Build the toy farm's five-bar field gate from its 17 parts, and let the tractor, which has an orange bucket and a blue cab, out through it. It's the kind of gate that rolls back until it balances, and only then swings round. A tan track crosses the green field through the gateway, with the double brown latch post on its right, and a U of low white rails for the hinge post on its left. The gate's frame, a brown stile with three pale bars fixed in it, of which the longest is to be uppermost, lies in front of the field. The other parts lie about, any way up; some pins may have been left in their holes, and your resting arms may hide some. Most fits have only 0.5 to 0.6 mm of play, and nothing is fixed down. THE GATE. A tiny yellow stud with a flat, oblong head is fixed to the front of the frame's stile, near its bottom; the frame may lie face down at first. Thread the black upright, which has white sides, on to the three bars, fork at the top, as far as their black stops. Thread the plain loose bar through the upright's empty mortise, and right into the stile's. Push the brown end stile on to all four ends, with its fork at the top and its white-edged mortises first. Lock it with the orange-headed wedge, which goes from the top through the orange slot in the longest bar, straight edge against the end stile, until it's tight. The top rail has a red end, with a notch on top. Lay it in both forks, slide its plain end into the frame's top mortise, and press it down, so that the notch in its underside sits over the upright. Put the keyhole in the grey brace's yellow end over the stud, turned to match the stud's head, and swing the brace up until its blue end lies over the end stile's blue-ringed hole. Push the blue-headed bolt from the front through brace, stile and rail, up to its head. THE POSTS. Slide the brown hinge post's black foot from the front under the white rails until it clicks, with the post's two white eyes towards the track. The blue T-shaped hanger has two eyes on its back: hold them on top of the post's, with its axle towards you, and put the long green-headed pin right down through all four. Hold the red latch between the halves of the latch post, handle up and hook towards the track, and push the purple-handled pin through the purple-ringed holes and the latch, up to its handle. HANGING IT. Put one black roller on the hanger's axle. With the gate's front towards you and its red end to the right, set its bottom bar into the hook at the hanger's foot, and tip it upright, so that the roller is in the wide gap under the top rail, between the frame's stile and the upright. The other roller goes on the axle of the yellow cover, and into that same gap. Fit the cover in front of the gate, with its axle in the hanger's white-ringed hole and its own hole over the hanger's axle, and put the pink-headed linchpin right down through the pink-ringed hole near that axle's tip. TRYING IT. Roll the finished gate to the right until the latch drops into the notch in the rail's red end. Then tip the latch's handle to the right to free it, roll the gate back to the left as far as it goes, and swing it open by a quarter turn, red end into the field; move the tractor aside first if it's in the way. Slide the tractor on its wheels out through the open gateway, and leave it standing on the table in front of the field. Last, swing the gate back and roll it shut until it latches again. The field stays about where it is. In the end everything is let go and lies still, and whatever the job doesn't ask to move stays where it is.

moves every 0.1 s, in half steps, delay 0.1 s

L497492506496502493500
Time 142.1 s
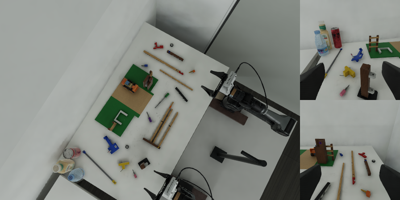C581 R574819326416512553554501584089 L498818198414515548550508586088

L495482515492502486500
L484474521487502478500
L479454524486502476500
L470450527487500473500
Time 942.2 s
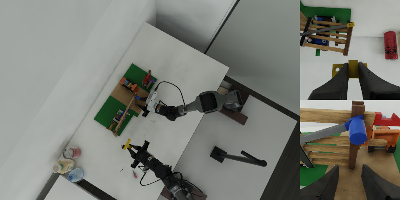C581 R482856301417541537545511589034 L474820238429554545449506414014

L508512493494506506490
L506510494494506506490
L505508492492506507490
L504508491493504509490
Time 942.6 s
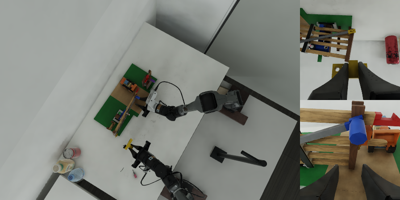C581 R482856301417541537545511589034 L475823238431556546448505415014

L504508491495504508490
L503502494495504508490
L501496495495504508490
L499492494495502508490
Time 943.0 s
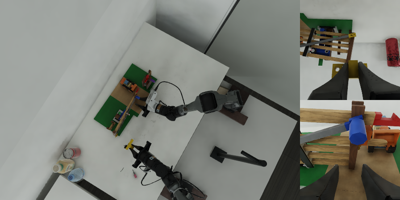C581 R482856301417541537545511589034 L476826238432556546447505415014

L499492494496502509490
L498490492496502509490
L498490492496502509490
L498490492495500508490
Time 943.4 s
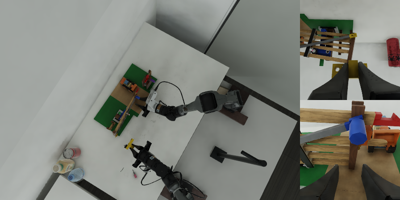C581 R482856301417541537545511589034 L476826238432556547446504416014

L499490494
L496492493
L496494493
L497496495
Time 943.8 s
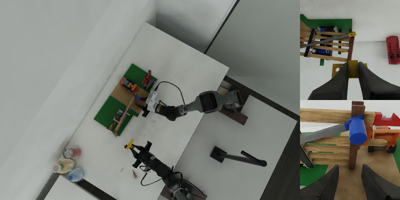C581 R482856301417541537545511589034 L476825238431555546446502416014

hold
hold
hold
hold
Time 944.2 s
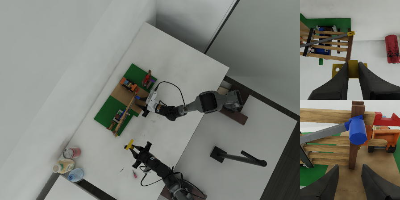C581 R482856301417541537545511589034 L476825237430555546446501416014

R496506505497500499500
R492514510495498496500
R493514509495498496500
R491520505495498496500
R491524501495496496500
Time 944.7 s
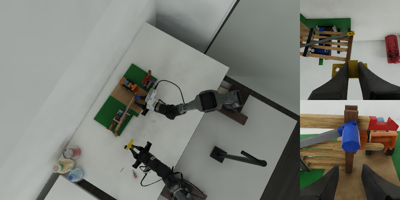C581 R481856303417541537545512588034 L476825237430555546446501416014

R491524501495496496500
R491524501497496495500
R488522500500496496500
R488520500
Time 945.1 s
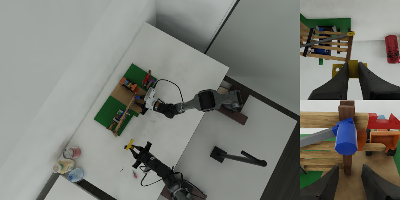C581 R479857304417542536545514588034 L476825237430555546446501416014

R492518498
R497516495
R499514494
R501514495
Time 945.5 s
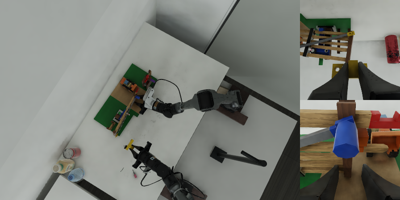C581 R478858304417542536545514588034 L476825237430555546446501416014

R501514495500496496495
R501514495500496496495
R501514495500498496495
R501512497498498497495
R501510497498498497495
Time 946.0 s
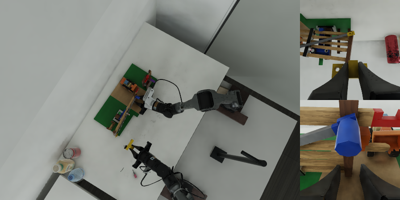C581 R478858304417542536545513589027 L476825237430555546446501416014

R501508497498500497495
R501508497498500497495
R500504500499500498495
R499496503501502502495
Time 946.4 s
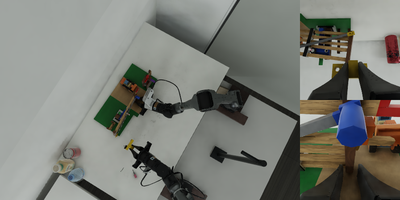C581 R478860303417545534544513589021 L476825237430555546446501416014

R499490505502502503495
R498488504502502503495
R499490503502502503495
R499490503502502503495
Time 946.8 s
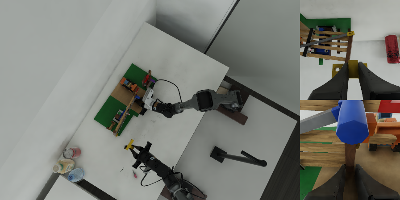C581 R478861303418546534544513589013 L476825237430555546446501416014

R499492503502502503495
R499492503499502503495
R498494501499500503495
R500494500499500503495
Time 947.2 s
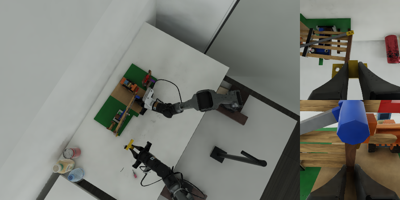C581 R478861303418545535544512589010 L476825237430555546446501416014

R500494500499500503509
R500496500
hold
hold
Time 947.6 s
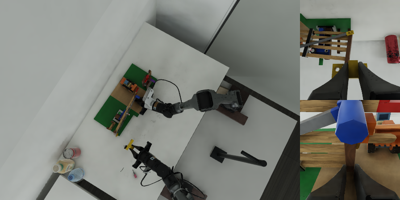C581 R478860304418545535544512589010 L476825237430555546446501416014

hold
R502496496499502498500
R504494495500504496500
R506494494499506494500
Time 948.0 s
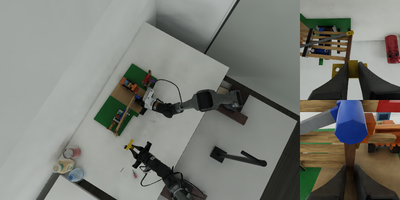C581 R478860304418544535545513589010 L476825237430555546446501416014

R508494493499506494500
R506494490498504492500
R503496489498504492500
R503494489499502491500
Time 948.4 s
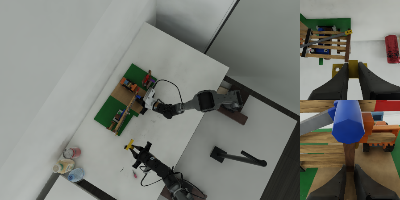C581 R480859304421546539549510587010 L476825237430555546446501416014

R501494490500502493500
R501490495505500492500
R501488497508500493500
R499486498508500493500
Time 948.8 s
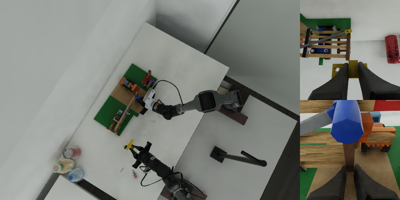C581 R481858305423548542551506586010 L476825237430555546446501416014

R499486498509498495500
R497486499509498495500
R497486499509498495500
R496488498506498494500
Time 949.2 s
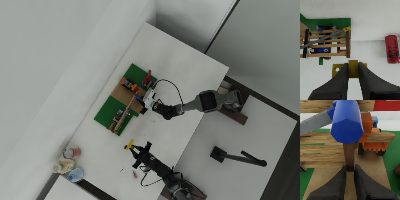C581 R481857306424548545551500586010 L476825237430555546446501416014

R497490495
R496494493
R496496493
R495498491
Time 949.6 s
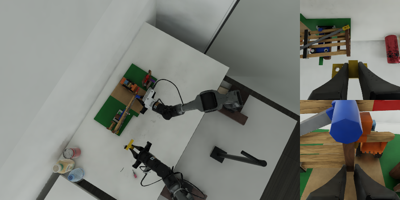C581 R482855307426548547551496586010 L476825237430555546446501416014

R495498491
R495498491
R496500493
R498502492
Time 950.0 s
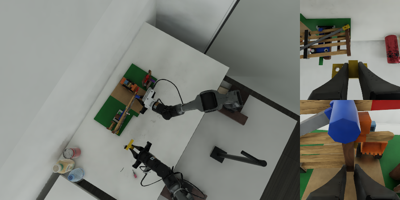C581 R481855307425548547551496586010 L476825237430555546446501416014

R498502492
R499502494
R500502496
hold
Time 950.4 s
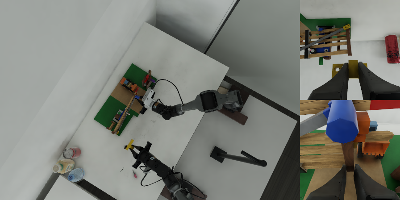C581 R481855306425548546551497586010 L476825237430555546446501416014

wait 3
R500504500
R500506500
R500508500
R500510500
R500510500
R500510500
R501510502
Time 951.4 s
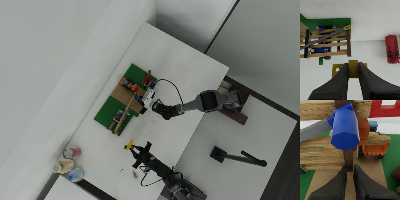C581 R481854306425548546551498586009 L476825237430555546446501416014

R503512501
R503512501
R503512501
R504510502
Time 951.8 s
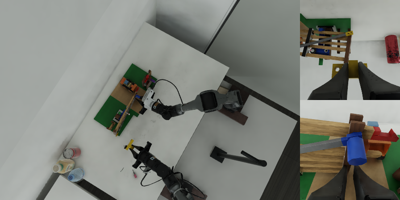C581 R480855306425548545551498586009 L476825237430555546446501416014

R504506502
R503504501
R503502501
R503502501
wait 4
R504500500501500502514
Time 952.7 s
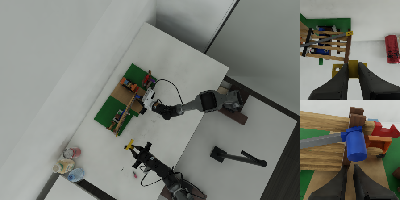C581 R481856306425548545551498586009 L476825237430555546446501416014

R508500498501500502512
R507502496497500502517
R501502495495498503512
R496500493491494505506
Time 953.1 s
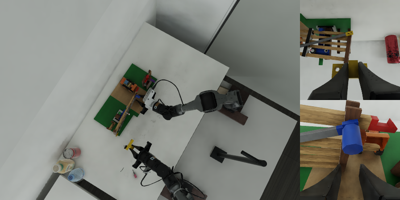C581 R482857306425548546551498586029 L476825237430555546446501416014

R493498492491492508500
R493500488489492509500
R492500491487492510500
R492502495486494508500
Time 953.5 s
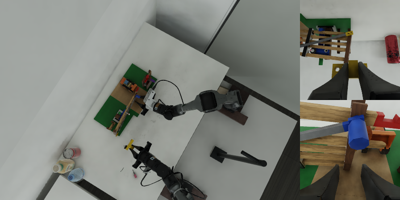C581 R482857304422547542548502588032 L476825237430555546446501416014

R494504497486494508500
R496502500490496506500
R498500504492498507500
R497500506495500503500
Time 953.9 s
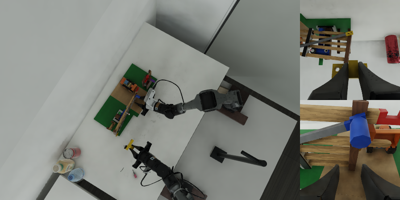C581 R480857302418545535544510589032 L476825237430555546446501416014

R498500508
R499500510
R498500508
R500500507
